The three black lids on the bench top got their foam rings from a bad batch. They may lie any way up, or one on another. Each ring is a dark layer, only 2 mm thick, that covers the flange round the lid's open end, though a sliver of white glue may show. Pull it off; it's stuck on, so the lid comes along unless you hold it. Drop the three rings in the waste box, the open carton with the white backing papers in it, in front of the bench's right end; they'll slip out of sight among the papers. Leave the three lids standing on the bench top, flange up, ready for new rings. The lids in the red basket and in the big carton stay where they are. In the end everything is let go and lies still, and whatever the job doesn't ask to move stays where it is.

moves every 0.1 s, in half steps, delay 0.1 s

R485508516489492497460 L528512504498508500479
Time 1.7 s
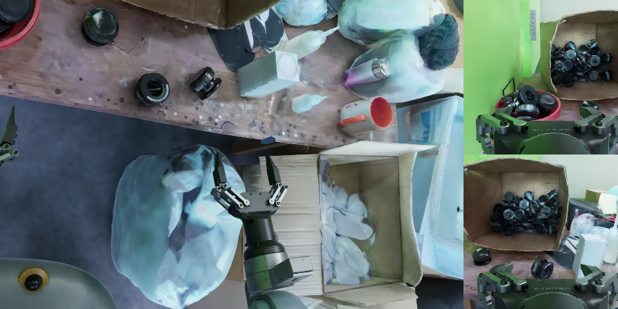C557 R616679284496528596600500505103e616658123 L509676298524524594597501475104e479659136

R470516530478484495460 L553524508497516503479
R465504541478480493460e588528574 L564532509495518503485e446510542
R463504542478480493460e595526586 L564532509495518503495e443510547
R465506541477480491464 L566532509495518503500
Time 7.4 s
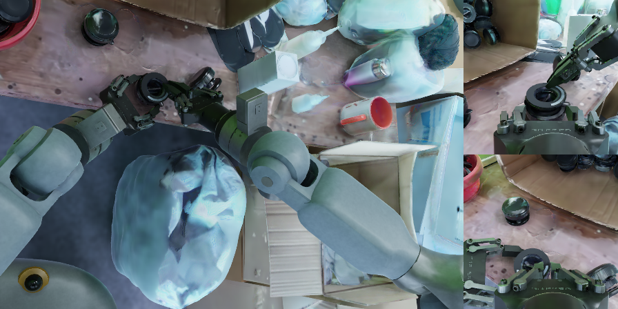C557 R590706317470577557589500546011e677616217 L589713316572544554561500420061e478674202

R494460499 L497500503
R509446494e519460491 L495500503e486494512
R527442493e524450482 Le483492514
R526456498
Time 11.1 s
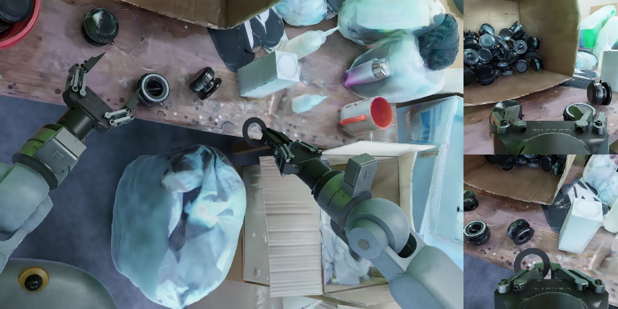C557 R638689295483575564597500526011e691592177 L568698320559524577579502438082e469673188

R560506467500510500490 L467502518503490495500
R560506469500510500490 L473500517505492495500
R562506469500510500490 L477500514505492497500
R564506468500510500490 L478504511503492497500
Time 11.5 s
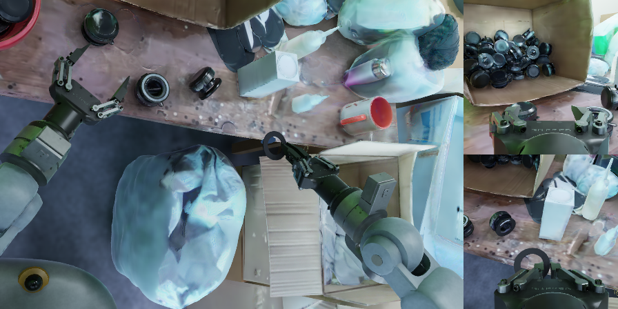C557 R650690289487574566598500519011e691589167 L562698323555520581582502443082e469673187

R566506468500512500490 L480500513505492495500
R566506468500512500490 L477500516505492495500
R566508468500510500490 L477504514503492497500
R569508469500512498490 L484506512503494497500
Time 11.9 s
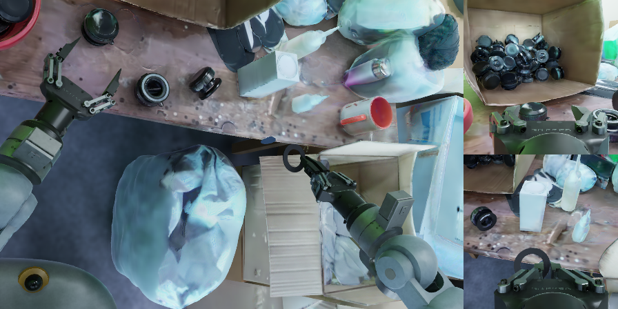C557 R662690283492574567599500512011e690587159 L558698325551516584585501448082e470673186

R569506469500512498490 L492510510
R564506468502510500490 L492512510501496498500
R568508467500512500490e493474481 L493508512503494497500
R568508467500512500490e494474485 L497508511
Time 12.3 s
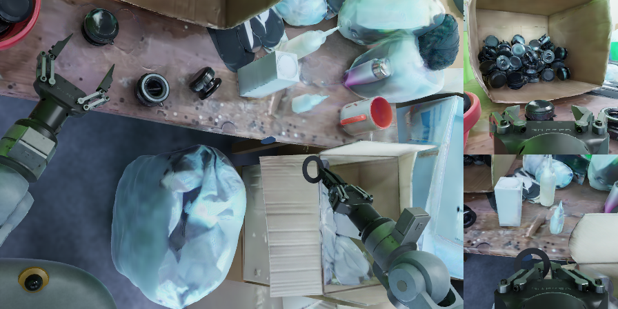C557 R675690277497573569600500504011e688584152 L556700327549513586587500450082e472674186

R567504470500510498490 L495510512502496500500
R570506467500512498490 L495508512
R568506467500512500490 L494510510501496498500
R568508465500512500490 L496504507
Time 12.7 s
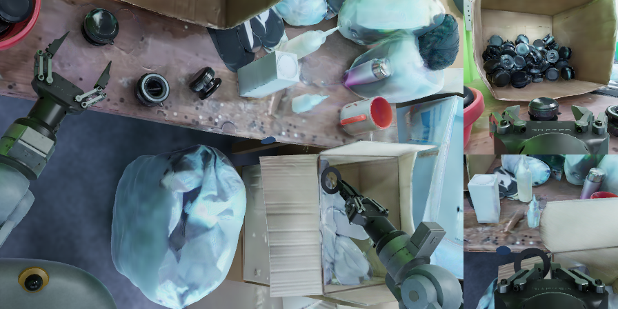C557 R688690272503572569600500496011e686580149 L555702329547512587588500453082e473674186

R568506467500512500490 Le492498510
R568506467500512500490 L499496504e488496511
R570504467500512500490
R564506468500510500490
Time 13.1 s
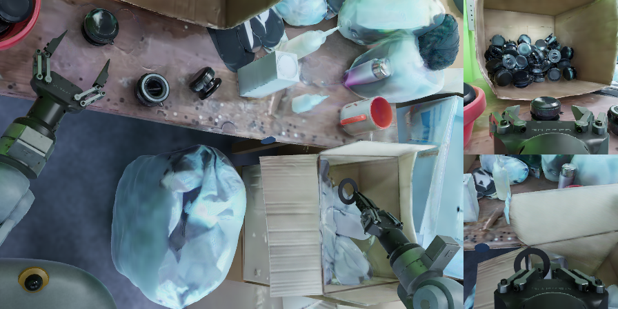C557 R701691266508571570599501488011e685578146 L554703330546511588588500453082e473674187

R555506472500508498490e498486500
R546506477500508498490e499486504
R537502483500506500490
R529502485
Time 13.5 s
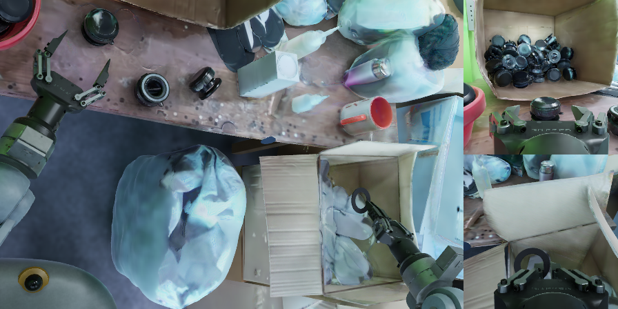C557 R710692261512571569599501483011e685576145 L554703330546511588588500453082e473674188

R526500488500504500490
R522502489
R518504489498504499490
R518504489 Le489496507
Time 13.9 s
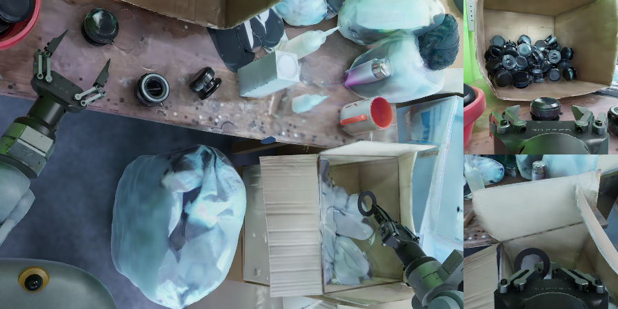C557 R715691260513571569598501481011e685576145 L554703330546511588588500453082e472674188

R516504490500504500490 Le489496507
R516502490
R508502492500502500516
R505500497500500500516
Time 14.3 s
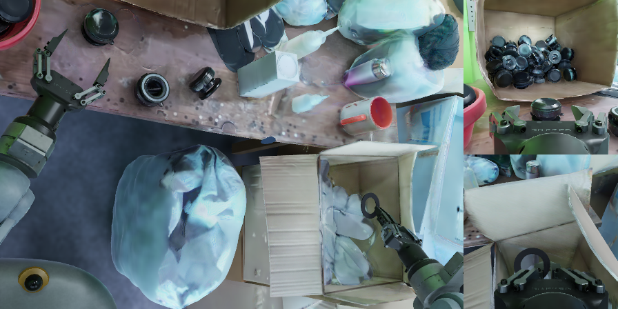C557 R717691258515571569598501479011e684576145 L554702330546511588589500454082e472674188

R501500498498500500513
R503502497
hold
hold
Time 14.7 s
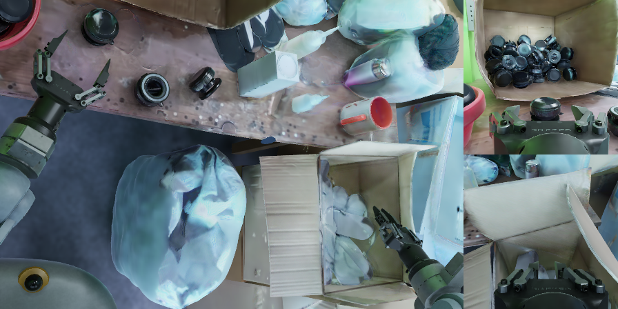C557 R717691258514571569598501479025e684576145 L554703330546511588588500453082e471674188

hold
hold
hold
hold
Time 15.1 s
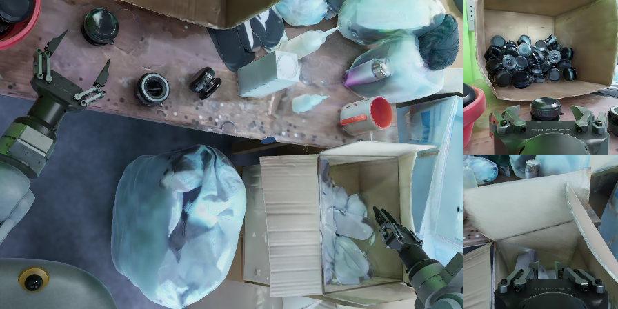C557 R717691258515571569598501479025e684576145 L554703330546511588588500453082e472674189

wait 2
R474500512500494500500 L507506513
R449500527500490500500 L514510523
R429498538500488500500 L520512530
R426498536498488500500 L520514530
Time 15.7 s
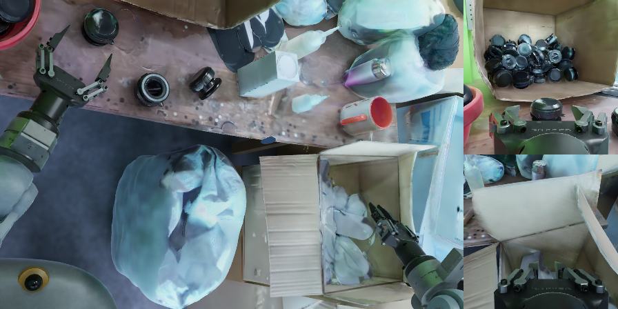C557 R712691261513571569598500482025e685576146 L556704333546511588589500454082e474674192

R428498536500486502500 L520518532
R429498538500486502500 L521520536
R432498535500488500500 L520516530
R431494537500488500500 L514512523e506496534
